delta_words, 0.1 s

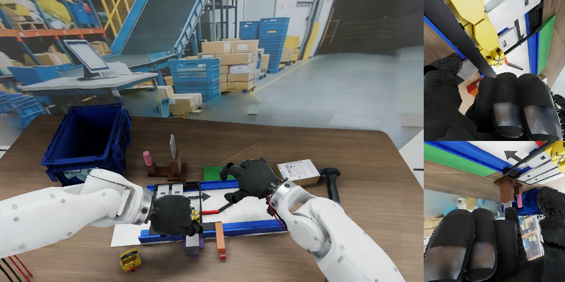R 38 539 354, -74 67 3, 18 24 -95, 35, tips -19 -118 192, -14 -170 192, -19 -128 102, 4 -122 105, 16 -120 95. L -85 602 281, 0 99 12, 97 -3 24, 47, tips -28 105 196, -27 168 200, -21 118 118, -1 113 120, 10 115 110. Camera 684, 0 71 70, 100 1 0

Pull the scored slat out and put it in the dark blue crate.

R right 0 open 2t500500500i500501500 L right 25 down 9 near 27 tipaway 2 cw 6 tipleft 1 open 3i500500500r500500500
